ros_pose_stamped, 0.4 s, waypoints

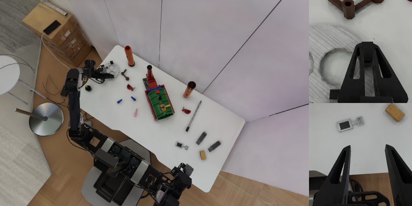R 182 -343 269, 68 -5 -73, -8 -100 0, 40. L 466 417 35, 54 -67 -50, -78 -63 0, 12. Camera 165 -159 1323, 22 14 -97, 53 -85 0
right_pose: {position: {x: 0.1817, y: -0.3426, z: 0.2689}, orientation: {x: 0.930, y: -0.035, z: 0.366, w: 0.015}}
right_gripper: {position: 0.0402}
left_pose: {position: {x: 0.4664, y: 0.4170, z: 0.0345}, orientation: {x: 0.782, y: -0.375, z: 0.449, w: 0.215}}
left_gripper: {position: 0.0119}

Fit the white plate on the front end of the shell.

right_pose: {position: {x: 0.2626, y: -0.2944, z: 0.3296}, orientation: {x: 0.883, y: -0.027, z: 0.468, w: 0.025}}
right_gripper: {position: 0.0459}
left_pose: {position: {x: 0.4621, y: 0.3253, z: 0.1231}, orientation: {x: 0.646, y: -0.564, z: 0.489, w: 0.158}}
left_gripper: {position: 0.0000}
